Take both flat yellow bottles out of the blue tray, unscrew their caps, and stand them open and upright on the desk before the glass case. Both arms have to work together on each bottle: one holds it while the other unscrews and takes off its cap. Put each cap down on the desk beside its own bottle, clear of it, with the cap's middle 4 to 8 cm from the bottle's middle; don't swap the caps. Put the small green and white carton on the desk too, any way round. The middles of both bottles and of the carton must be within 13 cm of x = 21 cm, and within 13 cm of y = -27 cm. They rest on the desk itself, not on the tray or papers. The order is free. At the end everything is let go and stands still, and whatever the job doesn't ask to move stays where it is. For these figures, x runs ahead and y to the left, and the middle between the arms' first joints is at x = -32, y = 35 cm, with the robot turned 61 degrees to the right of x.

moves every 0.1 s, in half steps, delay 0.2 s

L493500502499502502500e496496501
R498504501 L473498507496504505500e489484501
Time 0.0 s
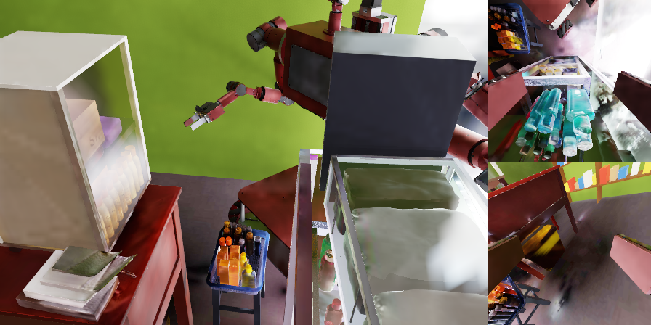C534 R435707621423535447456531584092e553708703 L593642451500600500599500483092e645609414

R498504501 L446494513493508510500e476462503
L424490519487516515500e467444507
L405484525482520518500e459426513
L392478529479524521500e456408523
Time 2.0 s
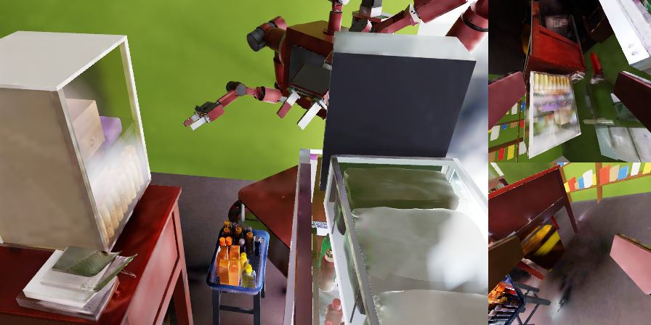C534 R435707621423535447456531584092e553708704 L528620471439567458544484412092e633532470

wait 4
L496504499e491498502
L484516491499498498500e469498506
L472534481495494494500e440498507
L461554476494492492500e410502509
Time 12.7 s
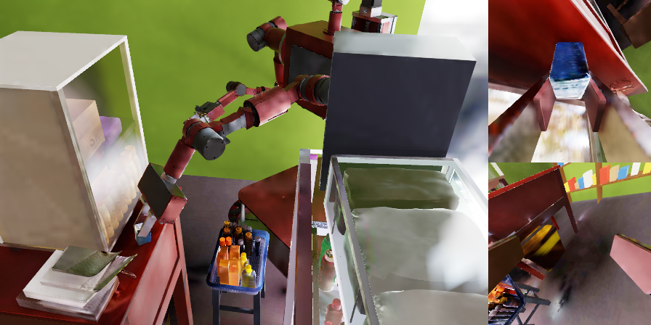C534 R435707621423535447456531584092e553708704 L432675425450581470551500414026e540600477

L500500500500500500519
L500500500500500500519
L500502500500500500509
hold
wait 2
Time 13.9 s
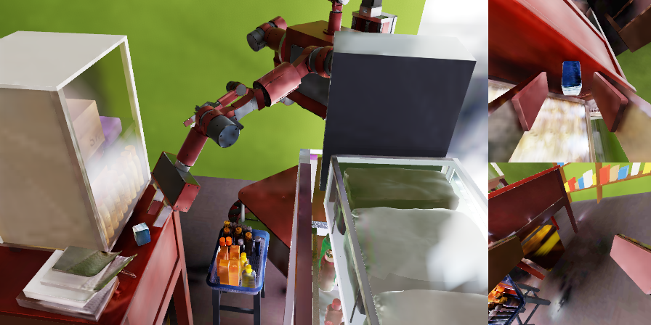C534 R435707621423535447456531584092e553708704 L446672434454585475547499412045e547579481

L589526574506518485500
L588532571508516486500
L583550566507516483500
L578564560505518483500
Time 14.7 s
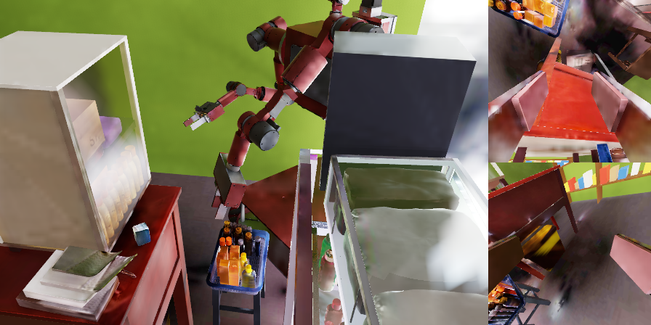C534 R435707621423535447456531584092e553708704 L482695462473596493521499402045e555567479

L549610531503518482500
L551610532503516482500
L548612535503516482500
L546614536503516482500
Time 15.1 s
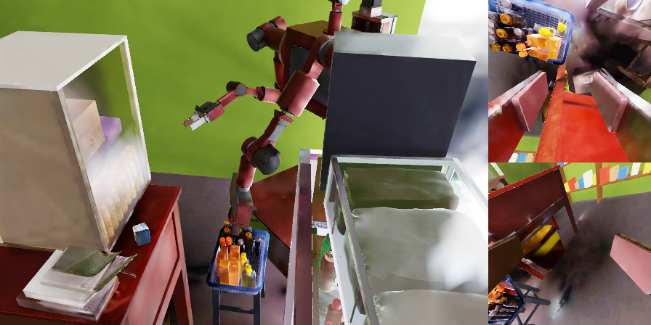C534 R435707621423535447456531584092e553708704 L493719469485599498509499400045e548581477

L530612546502514486500
L515612554501512488500
L503596555501508490500
L495580553500504494500
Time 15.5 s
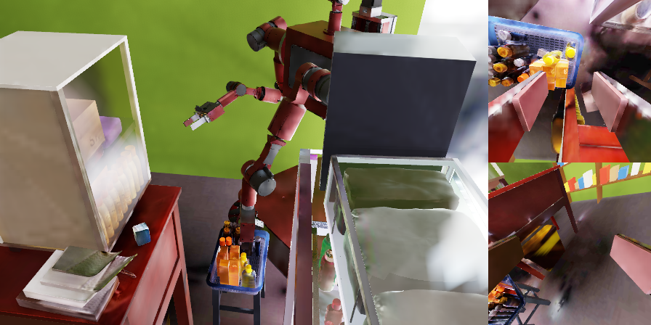C534 R435707621423535447456531584092e553708704 L499743478496600500498500400045e541598480

L495556538
L497538526501504498500
L499518512
L499504502
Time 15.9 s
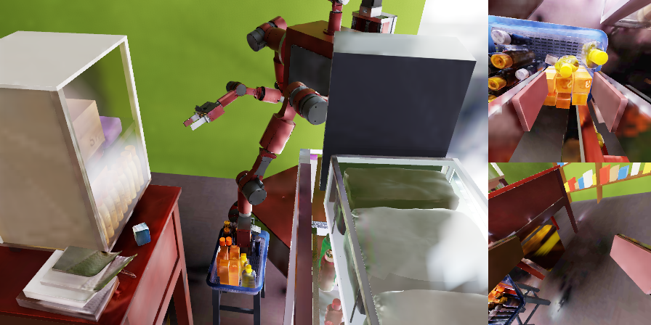C534 R435707621423535447456531584092e553708704 L498755487499600500495500400045e536611487

hold
hold
L501526502
L503554505
L505552506
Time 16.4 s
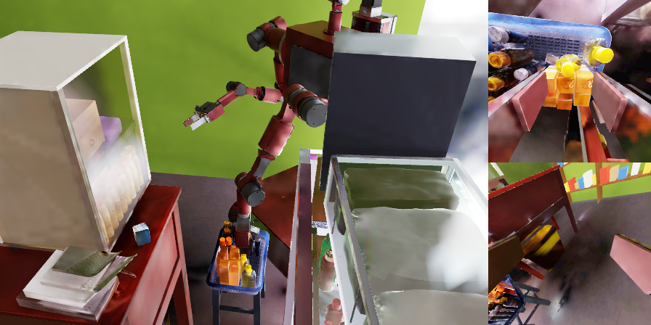C534 R435707621423535447456531584092e553708704 L498758487499600500495500400045e536615487

L503540505
L501534502
L502532501
L502518501
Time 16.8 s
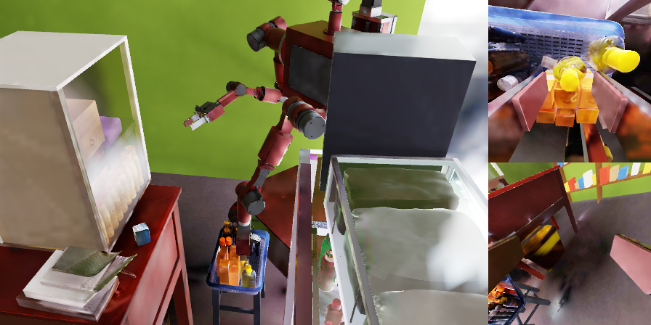C534 R435707621423535447456531584092e553708704 L498767488499600500495500400045e535623488

L502506501
hold
hold
hold
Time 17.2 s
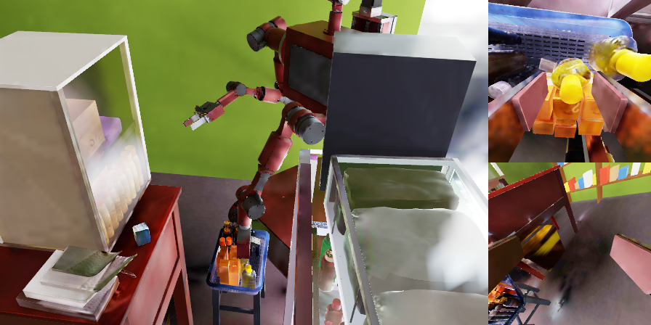C534 R435707621423535447456531584092e553708704 L498770488499600500495500400045e535626488

R500500500500500500463 L498500499500500500460
R501500498500500500463 L498500499500500500460
R501500498500500500487 L500500500500500500481
L500500500500500500482
L499500502500500500482
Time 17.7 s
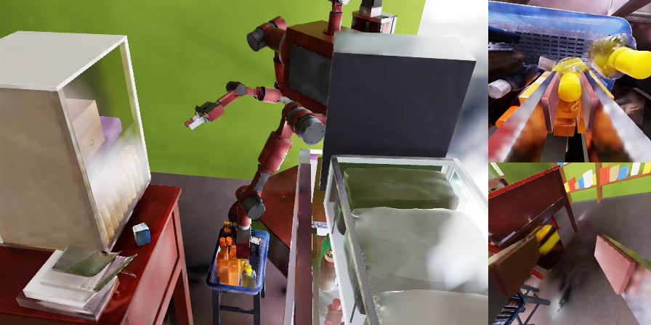C534 R435707621423535447456531584057e553708703 L498770488499600500495500400019e535625488

L500500500500500500482
hold
R512490472501496502500 L502474501
R527480443503492505500 L502450501
R539470416502486507500 L498418501
R547462397502484509500 L499396502
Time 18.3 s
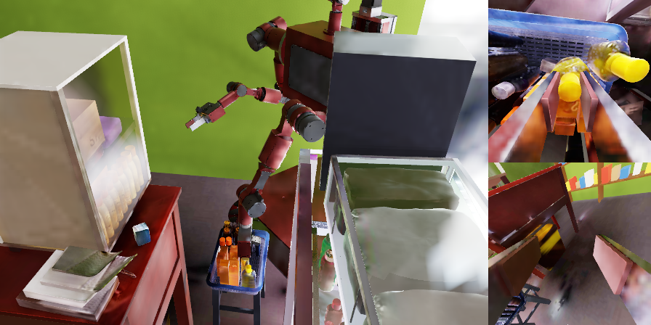C534 R438705615424535446454529584056e553709699 L499765488500600500494500400019e536619488

R548460391503484511500 L489382509500506500490
R550460392503484511500 L480374517500512500490
R550460392502484509500 L470376516499516502490
R550460392502484509500 L463378514499518502490
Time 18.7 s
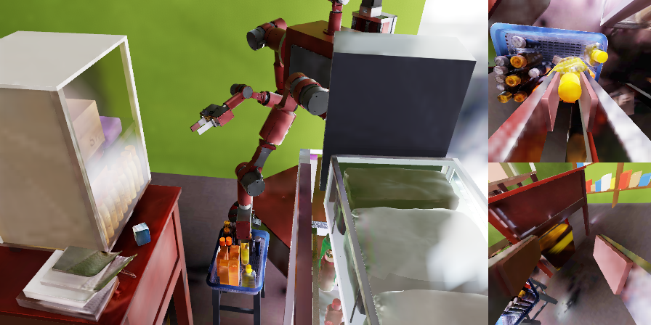C534 R449698592429531437441523578056e554712685 L498741490500600501491501400019e538600490

R548458391503484511500 L455380510498522501490
R548458391504484509500 L448382508498524499490
R550460392504484509500 L445384509500524500490
R550460392502482509500 L447384510499526502490
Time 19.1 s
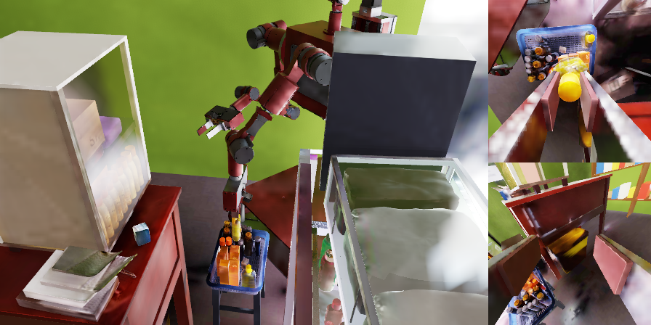C534 R460689569435527429430516570056e554713668 L488715493500600500474500403019e542584494

R550458392502482509500 L449384510499526502490
R550458392503484511500 L451384511500524500490
R550458392503484511500 L464384523500524500490
R550458392504484509500 L474382532500524500490
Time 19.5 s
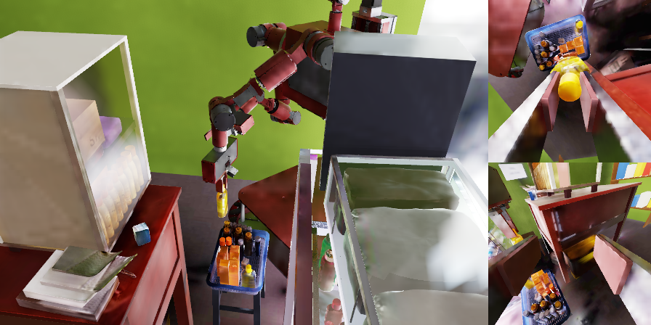C534 R471680545443525422421508561056e553712651 L477690495500600500456500410019e546575497

R544464407502486509500 L487398536500518500490
R538468419500488506500 L500416537500514500490
R527478443503490505500 L500440529500510500490
R517482461501494504500 L501460519499506502490
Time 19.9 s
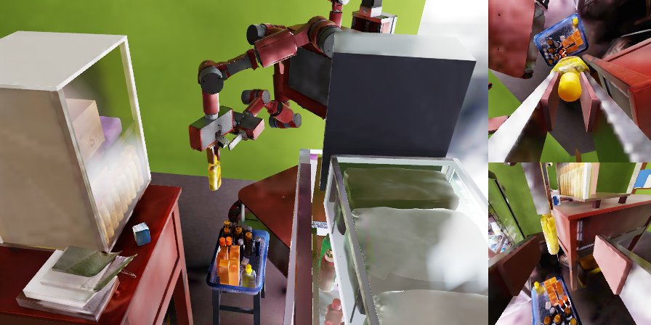C534 R480674525450523417415502552055e551708637 L474668503500600500443500418019e549570500

R508492481 L502480509
R503498497 L499494502
hold
hold
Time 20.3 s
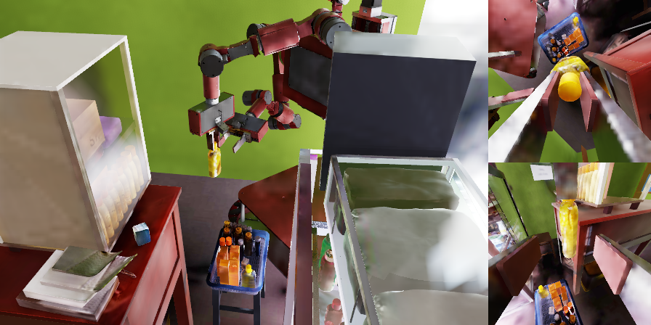C534 R483671520452523415413501550055e550707632 L474662506499600500440500420019e550567502

R484502475
R470504452
R470504452
R474506459
R478508462
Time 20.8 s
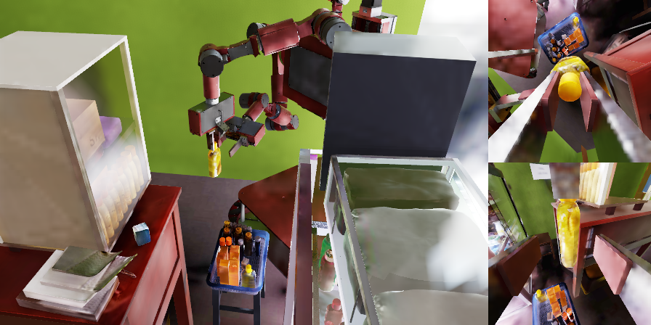C534 R478673512452523415413500549055e546706628 L474662506499600500440500420019e550567502

R479508465
R484506475
R490504483
R496502491
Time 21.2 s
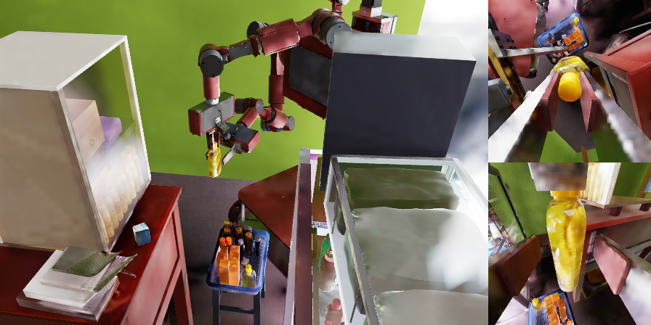C534 R474674505452523415413500549055e542705624 L474662506499600500440500420019e550567502

hold
hold
hold
R498498501500500500460
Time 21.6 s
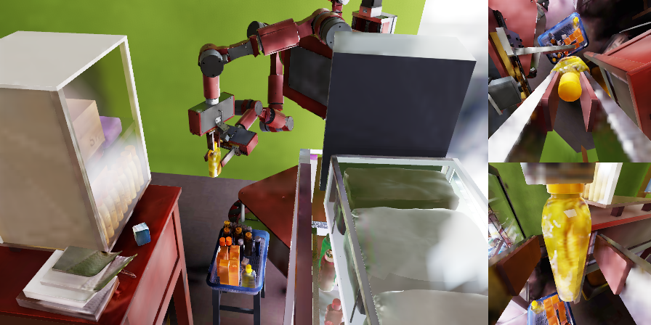C534 R474675504452523415413500550055e541704623 L474662506499600500440500420019e550567502

R498498501500500500460
R500500500500500500470
R500500500500500500473
R500500500500500500473 L500500500500472500490
